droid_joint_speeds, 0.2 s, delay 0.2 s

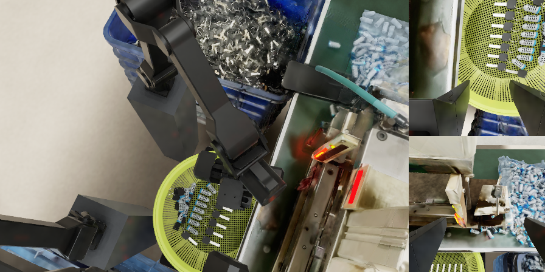R joints 2 69 74 -44 1 1, 350 -202 288, 77 0 -63, 1 -100 0, 86. L joints -31 96 61 -40 2 53, 291 28 50, 19 -16 -97, -98 -12 -17, 43. Camera 244 -73 767, -10 24 -97, 93 38 0

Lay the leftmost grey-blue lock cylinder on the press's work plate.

[0.00, 0.00, 0.00, 0.00, 0.00, 0.00, 0.00, -0.26, 0.41, -0.18, 0.19, 0.05, 0.63, 0.48]
